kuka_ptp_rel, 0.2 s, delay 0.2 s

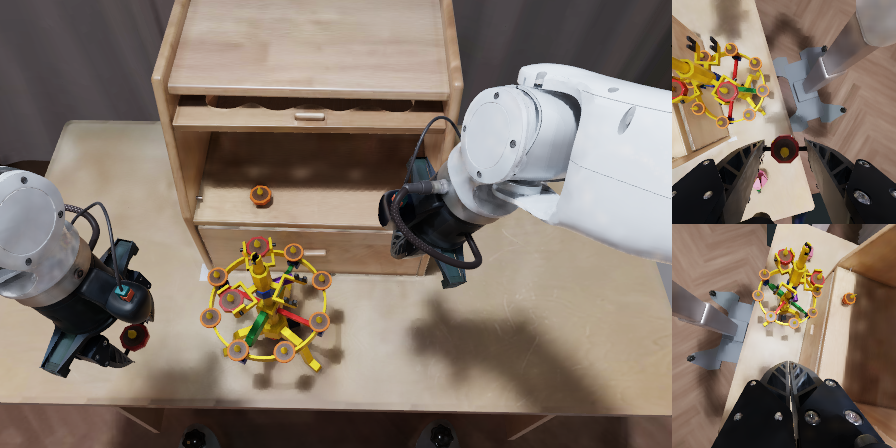R joints 61 -55 -66 -108 68 7 50, 398 -122 292, 6 35 -94, 97 21 15, 0. L joints -19 -19 9 -123 -20 34 -88, 299 188 277, -6 -16 -98, -95 30 1, 49. Camera 94 -45 861, 52 -1 -85, -1 -100 0

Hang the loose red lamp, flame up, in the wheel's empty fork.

R: PTP_REL {A1 0.53, A2 -2.28, A3 -0.09, A4 1.08, A5 -2.34, A6 -0.40, A7 2.39}
L: PTP_REL {A1 -6.61, A2 -5.70, A3 5.05, A4 1.20, A5 -6.61, A6 2.54, A7 4.09}
L: GRIP(6.5)
